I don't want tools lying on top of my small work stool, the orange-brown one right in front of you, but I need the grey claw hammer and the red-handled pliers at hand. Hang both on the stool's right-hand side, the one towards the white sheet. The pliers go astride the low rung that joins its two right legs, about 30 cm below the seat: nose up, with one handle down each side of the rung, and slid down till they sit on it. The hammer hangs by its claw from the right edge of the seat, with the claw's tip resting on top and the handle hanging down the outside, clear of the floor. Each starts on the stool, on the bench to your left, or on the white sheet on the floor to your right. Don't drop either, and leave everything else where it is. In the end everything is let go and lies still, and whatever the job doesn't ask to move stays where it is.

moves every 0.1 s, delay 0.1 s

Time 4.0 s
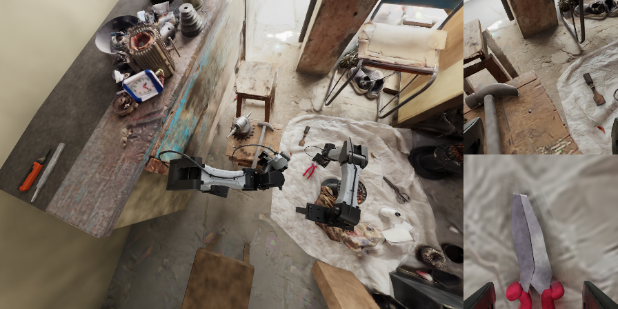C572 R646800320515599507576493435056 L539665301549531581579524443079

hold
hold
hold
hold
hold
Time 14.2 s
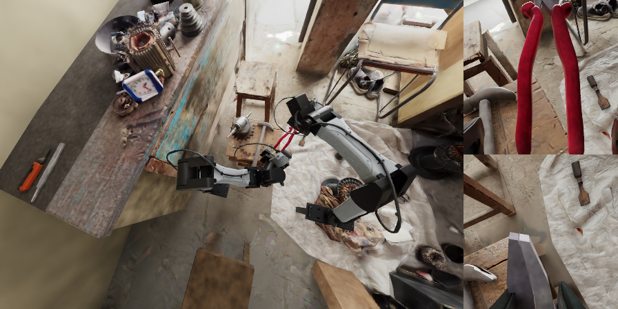C572 R567660335520585548579515441025 L543673308548529583579527445079

L517501523504503495500
L516494518503503495500
L516493514502503496500
L512494508502503497500
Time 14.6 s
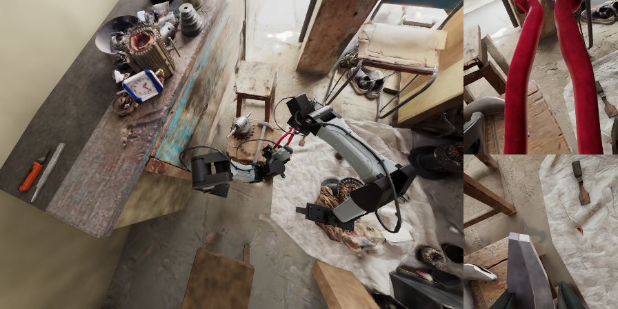C572 R567660335520585548579515441025 L547674315549525584579527446079

L507496505501503498500
L504498503501502499460
L503498502501502499460
L502499502501501499460
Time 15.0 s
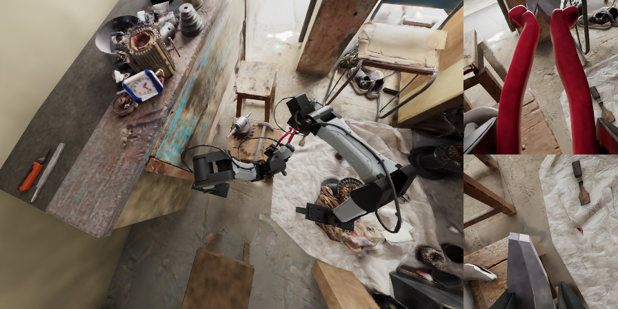C572 R567660335520585548579515441025 L549674316550525583579526445055

L502499501501501499460
L502498501501501499460
L502498501501501499460
L502499501
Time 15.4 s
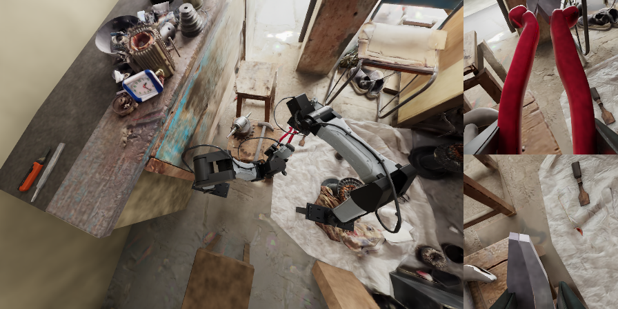C572 R567660335520585548579515441025 L549674316550524583579526445050

L501499500
hold
R498501499
R498501499
